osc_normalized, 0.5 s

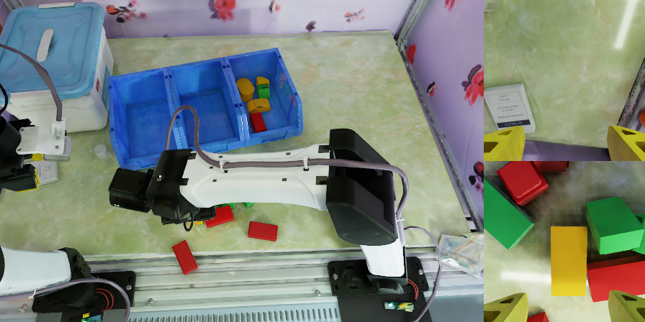R 145 81 79, 31 2 -95, 11 -99 2, 47. L 200 371 169, -1 0 -100, -99 -16 1, 51. Camera -106 -15 707, 50 -2 -87, -5 -100 0

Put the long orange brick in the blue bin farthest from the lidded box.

[-0.002, -0.002, -0.010, -0.005, 0.010, -0.007, -0.03, 0.000, 0.000, 0.000, 0.000, 0.000, 0.000, -0.10]
